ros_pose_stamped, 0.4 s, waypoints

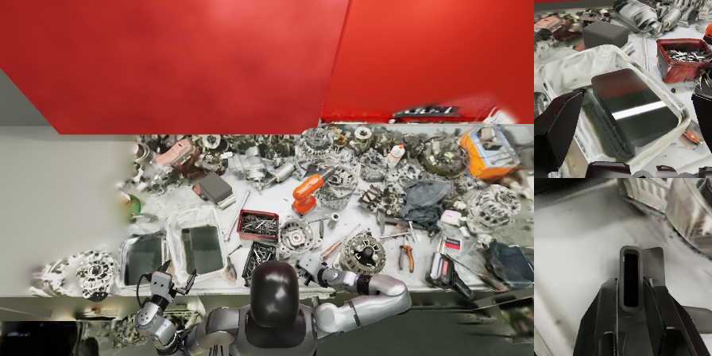R 197 -104 20, 37 53 -77, 83 -56 1, 16. L 154 287 183, 90 -32 -29, -33 -94 4, 82. Camera -81 43 1098, 52 -1 -85, 2 -100 2
right_pose: {position: {x: 0.1973, y: -0.1043, z: 0.0196}, orientation: {x: -0.830, y: -0.440, z: -0.304, w: 0.158}}
right_gripper: {position: 0.0155}
left_pose: {position: {x: 0.1538, y: 0.2867, z: 0.1827}, orientation: {x: 0.793, y: -0.121, z: 0.586, w: 0.114}}
left_gripper: {position: 0.0818}

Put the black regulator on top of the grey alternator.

right_pose: {position: {x: 0.2132, y: -0.1503, z: 0.1663}, orientation: {x: -0.848, y: -0.412, z: -0.302, w: 0.144}}
right_gripper: {position: 0.0019}
